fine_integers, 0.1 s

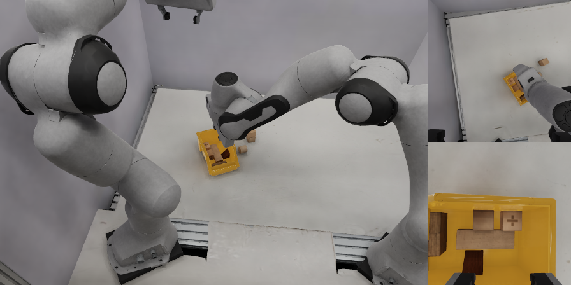R 401 206 126, 13 10 -99, 88 44 16, 39. L 425 319 562, 0 -1 -100, -15 -99 1, 78. Camera -434 123 993, 67 8 -74, 11 -99 0
40088,20635,12553,16149,26150,2356,3932,42537,31866,56154,31274,-2353,-37,7761

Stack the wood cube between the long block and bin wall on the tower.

40124,23388,10615,16540,26021,2113,3919,42542,31861,56158,31269,-2354,-41,7761
